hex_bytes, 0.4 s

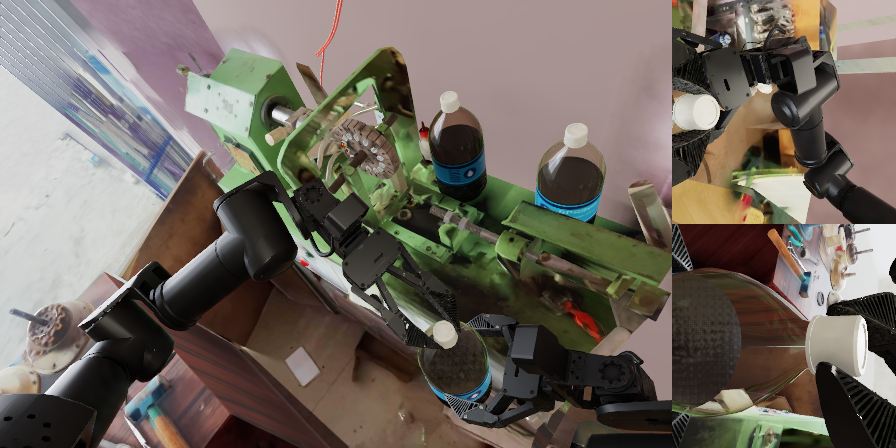R -52 729 208, -84 44 32, 36 0 93, 95. L -35 599 203, 60 40 -69, -75 0 -66, 30. Camera 961, -25 80 55, 95 30 0

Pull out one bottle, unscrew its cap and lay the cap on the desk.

7FD8008397F77FD808794800800800800800800FFF
